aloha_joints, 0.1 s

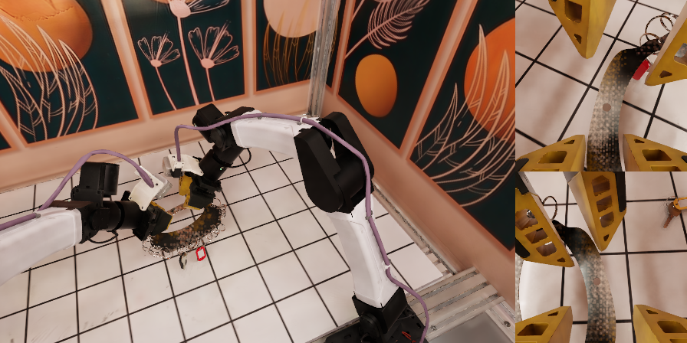R joints 22 122 100 -49 -41 -61, 407 -35 124, 0 70 -72, 100 -2 -1, 38. L joints -27 107 71 -13 26 26, 392 23 109, 32 -65 -69, -89 -46 1, 21. Camera -121 1 719, 65 -27 -71, -39 -92 0
[-0.467, 1.875, 1.241, -0.233, 0.445, 0.446, 0.23, 0.385, 2.128, 1.749, -0.854, -0.715, -1.066, 0.41]

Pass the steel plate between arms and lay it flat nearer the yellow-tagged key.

[-0.464, 1.865, 1.244, -0.220, 0.463, 0.445, 0.00, 0.386, 2.120, 1.744, -0.851, -0.693, -1.066, 0.43]
